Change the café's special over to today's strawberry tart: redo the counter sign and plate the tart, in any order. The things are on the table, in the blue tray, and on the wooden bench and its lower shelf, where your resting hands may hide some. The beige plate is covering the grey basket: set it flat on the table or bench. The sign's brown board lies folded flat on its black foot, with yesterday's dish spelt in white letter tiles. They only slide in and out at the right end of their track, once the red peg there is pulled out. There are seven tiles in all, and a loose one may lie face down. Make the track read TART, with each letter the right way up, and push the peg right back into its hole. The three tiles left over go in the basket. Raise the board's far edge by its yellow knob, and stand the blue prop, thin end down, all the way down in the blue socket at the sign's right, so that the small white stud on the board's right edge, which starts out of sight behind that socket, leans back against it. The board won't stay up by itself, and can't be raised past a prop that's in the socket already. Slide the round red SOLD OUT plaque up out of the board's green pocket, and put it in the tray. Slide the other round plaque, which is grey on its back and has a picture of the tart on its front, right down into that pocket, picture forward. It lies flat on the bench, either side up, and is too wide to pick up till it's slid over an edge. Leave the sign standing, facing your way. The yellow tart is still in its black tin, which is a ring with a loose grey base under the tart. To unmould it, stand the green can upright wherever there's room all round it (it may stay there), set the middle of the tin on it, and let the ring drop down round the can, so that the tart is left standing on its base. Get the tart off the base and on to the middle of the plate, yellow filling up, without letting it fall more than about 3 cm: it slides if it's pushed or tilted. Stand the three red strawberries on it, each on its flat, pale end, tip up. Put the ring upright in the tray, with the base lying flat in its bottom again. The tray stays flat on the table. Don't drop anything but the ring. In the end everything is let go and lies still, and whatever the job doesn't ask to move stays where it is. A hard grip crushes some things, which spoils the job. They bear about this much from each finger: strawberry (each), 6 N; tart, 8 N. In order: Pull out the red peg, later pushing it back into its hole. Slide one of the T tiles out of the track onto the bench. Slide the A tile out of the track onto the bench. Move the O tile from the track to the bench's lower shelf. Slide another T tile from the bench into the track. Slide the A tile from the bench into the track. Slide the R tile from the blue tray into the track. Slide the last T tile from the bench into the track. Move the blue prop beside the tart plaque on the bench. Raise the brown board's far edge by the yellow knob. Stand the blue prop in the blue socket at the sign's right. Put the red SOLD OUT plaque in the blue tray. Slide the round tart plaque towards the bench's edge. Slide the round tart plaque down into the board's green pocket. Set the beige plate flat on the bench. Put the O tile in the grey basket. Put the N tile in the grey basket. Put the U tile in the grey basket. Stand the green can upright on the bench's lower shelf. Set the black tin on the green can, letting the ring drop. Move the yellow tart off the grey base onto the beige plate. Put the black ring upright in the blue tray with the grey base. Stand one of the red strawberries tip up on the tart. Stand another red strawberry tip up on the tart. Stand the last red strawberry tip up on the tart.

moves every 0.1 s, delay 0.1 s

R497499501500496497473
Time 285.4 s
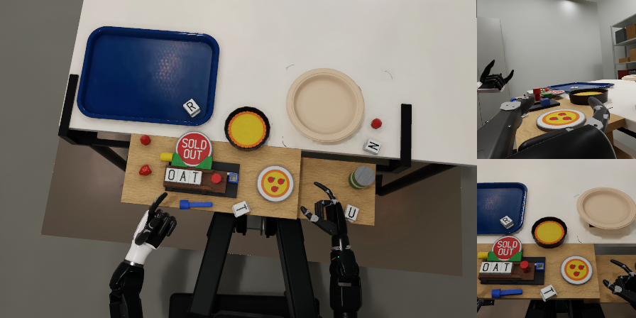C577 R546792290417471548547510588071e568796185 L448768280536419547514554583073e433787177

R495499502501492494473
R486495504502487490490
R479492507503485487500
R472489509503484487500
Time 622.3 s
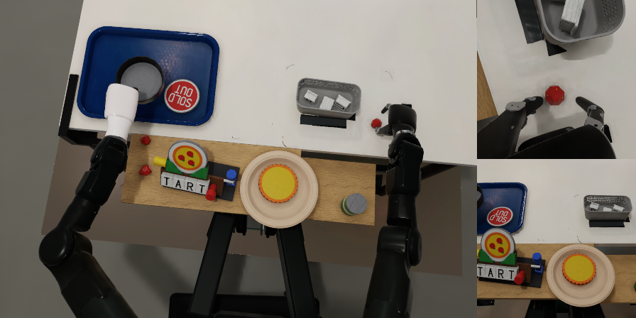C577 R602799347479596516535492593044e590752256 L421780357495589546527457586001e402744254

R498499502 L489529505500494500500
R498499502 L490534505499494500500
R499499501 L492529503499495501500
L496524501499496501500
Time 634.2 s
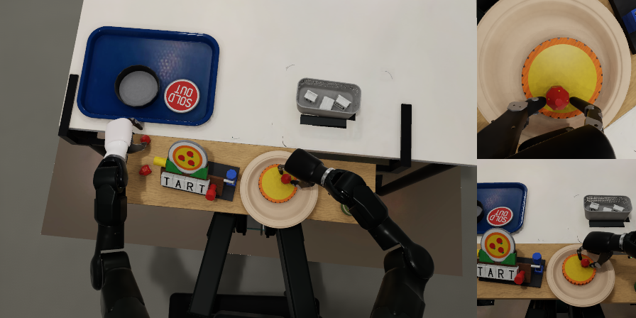C577 R533802305478597488426491566031e599761245 L428797335546586520468495595040e419773241

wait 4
L500506499
L501512498
L501517498
L500519498
L500517499
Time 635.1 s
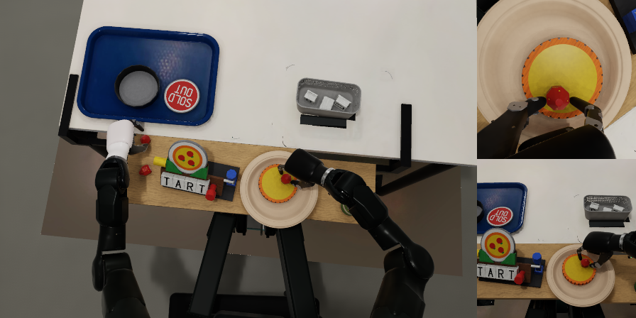C577 R533802305478597488426491566031e599761245 L428801334546586520469495595040e420774241

L500516499
L500509501
L498503502
L499499503501500501482
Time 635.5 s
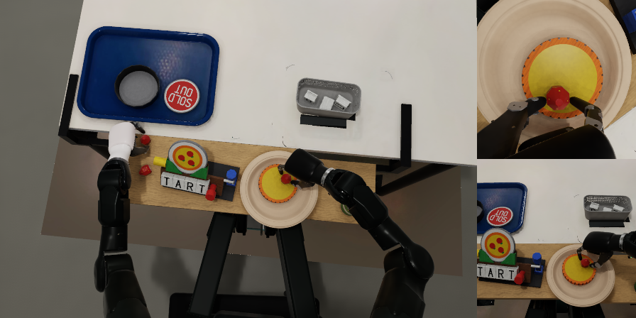C577 R533802305478597488426491566031e599761245 L428806334547586519468496595040e420775240

L499498502501500501482
L500498502501500500492
L499499501
hold
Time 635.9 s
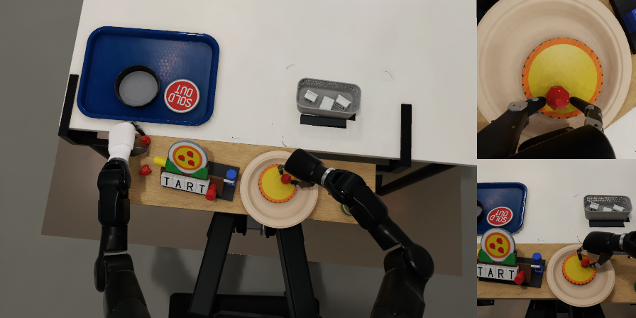C577 R533802305478597488426491566031e599761245 L428806334546587519468496595027e420775240

L499498502
hold
L500489501
L500478501
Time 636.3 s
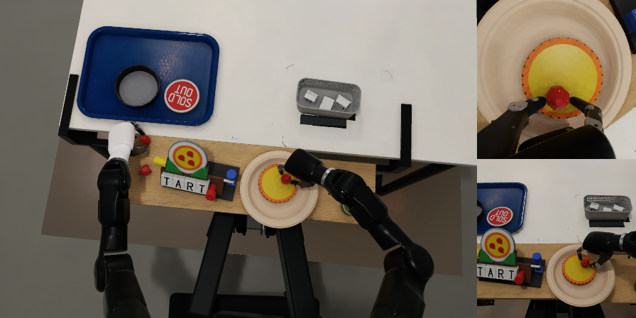C577 R533802305478597488426491566031e599761245 L428806334546586520468495595027e420774240

L500471501
L498470502
L497481502
L498491502
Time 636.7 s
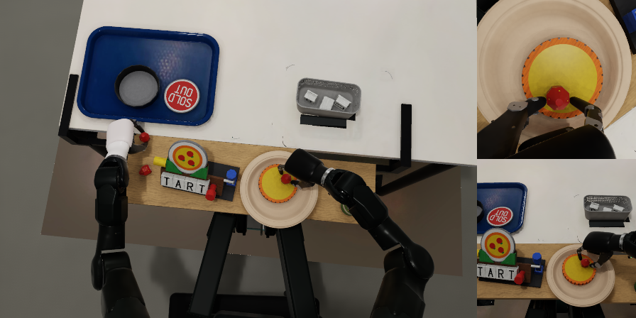C577 R533802305478597488426491566031e599761245 L429798335546587519470495595027e419773241

L498498500
hold
hold
hold
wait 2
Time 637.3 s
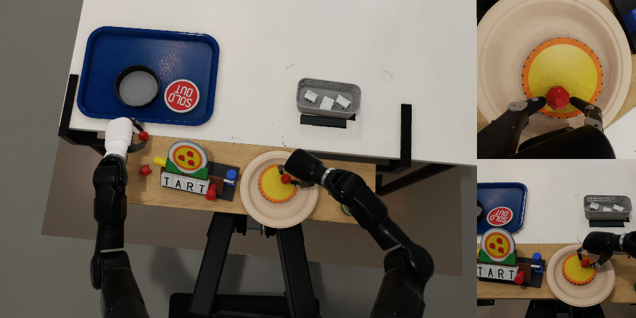C577 R533802305478597488426491566031e599761245 L428796335546586520469495595027e419772242

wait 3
R500488499 L501488500
R501475498 L502476499500502500500
R507462498502501501500 L505458500501504500500
R514458498503504501500 L506449500501505501500
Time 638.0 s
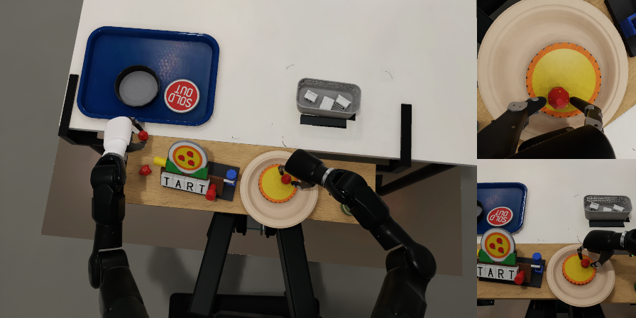C577 R534795304478597487426492567031e602758245 L429789333548586517471497596027e417770244

R526468495503505500500e529479491 L508452501502506501500
R534479493503505499500e533481485 L510460501502506501500
R541486492503506498500 L511467499501505501500
R529491494502505499500 L508477499501504500500
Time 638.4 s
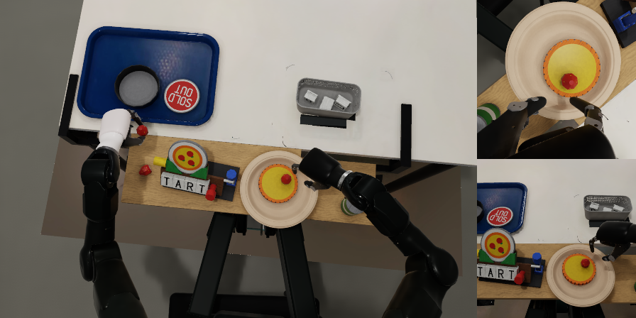C577 R543785302478597492430490571031e610753242 L432775333548587514478497597027e415765248

R528494493502505500500 L512479498502505500500
R531493491502505500500 L517480495500506501500
R538492489502506500500 L522475495501508501500
R529495493502505500500 L515481498501505501500e491486506
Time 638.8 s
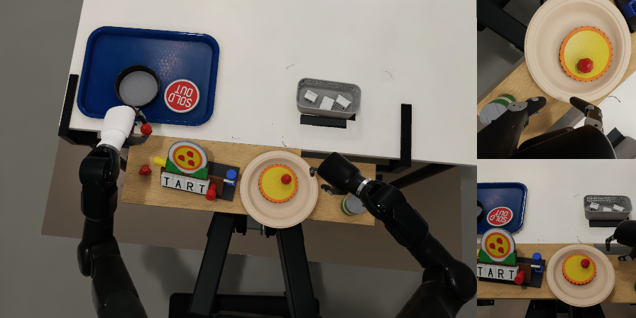C577 R553782299478597496434488575031e618750235 L438767331549586511485496599027e414762251

R529496492502504500500 L517486497501506501500e490487504
R531494490502505500500e521484477 L520489493500507502500
R539494489502506499500e524480473 L526486493501509501500
R531496492501504498500 L521490495501506500500
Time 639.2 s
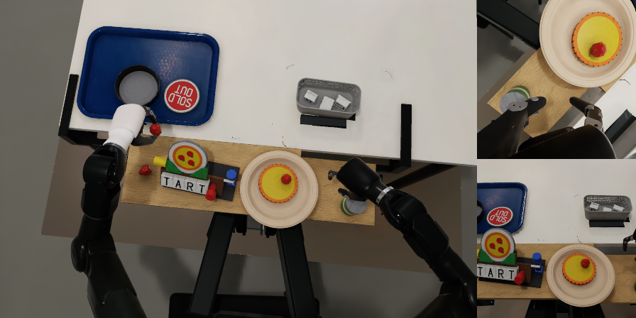C577 R567779296477597500440486579031e626745226 L446760329550587506495496600027e412757254

R529497491501504499500 L523494495501507500500e497492504
R531494490502504500500 L529497492500508500500e497492504
R538494488502506499500 L532498491500509501500
R529496491502505499500 L521497495501506501500
